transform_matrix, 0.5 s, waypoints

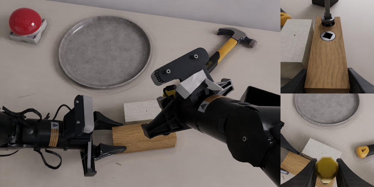R 350 -57 184, 51 47 -72, 67 -74 0, 24. L 312 41 43, 30 -83 -48, -94 -35 1, 48. Camera 92 -52 632, 50 9 -86, 19 -98 0
right matrix: 0.536 0.672 0.511 0.350 0.485 -0.741 0.465 -0.057 0.691 -0.002 -0.723 0.184; gripper: 0.024
left matrix: 0.177 -0.938 0.297 0.312 -0.447 -0.345 -0.825 0.041 0.877 0.013 -0.480 0.043; gripper: 0.048

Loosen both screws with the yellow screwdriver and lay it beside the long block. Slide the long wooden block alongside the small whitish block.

right matrix: 0.374 0.857 0.354 0.349 0.612 -0.514 0.601 -0.052 0.697 -0.008 -0.717 0.193; gripper: 0.000
left matrix: 0.175 -0.938 0.298 0.312 -0.448 -0.345 -0.825 0.041 0.877 0.011 -0.481 0.043; gripper: 0.005
